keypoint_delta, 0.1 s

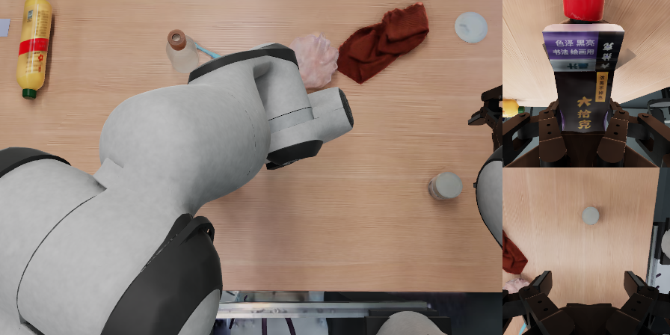R 318 591 131, 0 100 2, 0 2 -100, 85. L -124 830 162, -82 54 -18, 21 -1 -98, 49. Camera 911, -1 98 18, 100 1 0

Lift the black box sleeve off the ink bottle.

L501506507498498505500498496
